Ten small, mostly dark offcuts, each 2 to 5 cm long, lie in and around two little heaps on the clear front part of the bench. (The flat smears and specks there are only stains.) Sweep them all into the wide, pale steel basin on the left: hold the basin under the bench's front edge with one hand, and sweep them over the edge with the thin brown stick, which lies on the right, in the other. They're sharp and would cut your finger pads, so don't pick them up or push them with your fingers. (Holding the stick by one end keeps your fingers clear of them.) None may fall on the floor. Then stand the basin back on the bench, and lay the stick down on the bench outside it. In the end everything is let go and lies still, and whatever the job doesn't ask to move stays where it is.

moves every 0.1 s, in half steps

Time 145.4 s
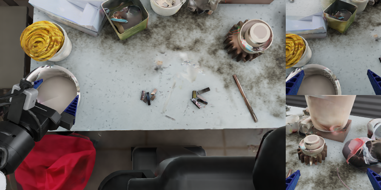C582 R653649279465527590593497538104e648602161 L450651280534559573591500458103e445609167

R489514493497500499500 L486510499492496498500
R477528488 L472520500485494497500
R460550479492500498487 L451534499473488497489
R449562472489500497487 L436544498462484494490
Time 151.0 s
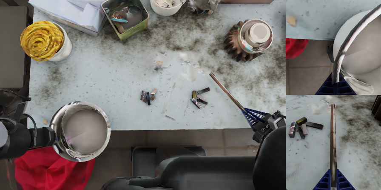C582 R595700266445553564576500565010e666616184 L435691243528596501594472518002e432589193

R442494524500472500491 L580500414
R442494527502472499491 L581498413500504500499
R439496526503474501491 L580498414
R438498529503474501491 L581500413500504500499
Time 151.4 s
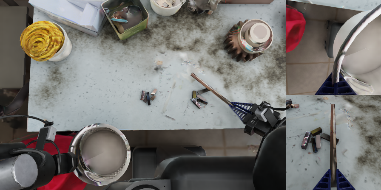C582 R581699272432553551561501579010e672618208 L452691223527596500595473515002e443585176

R438500529502474499491 L573530427
R441500530502476499491 L569558443498502501499
R440500528502476499491 L553586471
R438500529502476499491 L544602488497500499499e442564536
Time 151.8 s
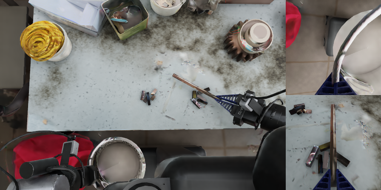C582 R568700278425553539546501589010e671621229 L463705214525597499596476515002e444587174

R440502528502476499491 L533604497e444584535
R440502528502474499491 L532600500
R438500529503474501491 L528580504500502500499
R441500530503476501491 L527562510
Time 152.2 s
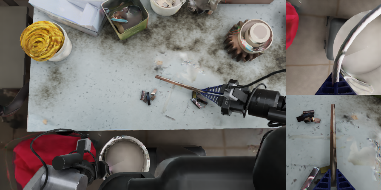C582 R556700283419553525530501595010e663621249 L468724214524597499596477514002e436604180

R440502528502476499491 L534536531
R440502528502476499491 L542516547
R444500528502478499491 L557504573
R451502527502480499491 L569500587
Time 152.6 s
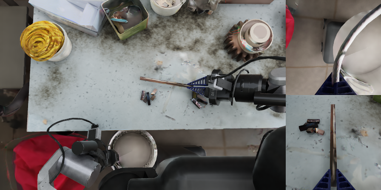C582 R544700288416553512514501599010e652617265 L477728224523597498596478516002e434620184

R459502521502482499491 L571496593
R467502519502486499491 L568496588
R476502514502490499491 L550498566e512578544
R483502510500492500491 L534498547e513554530
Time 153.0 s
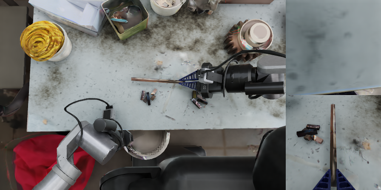C582 R537701292415553504505500600010e643615272 L488728240524597499596477514002e435636194

R493500504 L515500521
R498500501 L507500508
hold
hold
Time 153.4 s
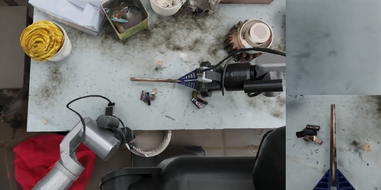C582 R537701292415553503504500600010e641615273 L489728241524597499596476514002e435639195

hold
R499518498
R499536498
R499540498
R499536498
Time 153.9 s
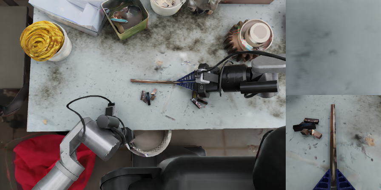C582 R537707292415553503504500600010e641620273 L489728241524597499596476514002e435639195

R498522485
R499510470
R499502450
R498502437
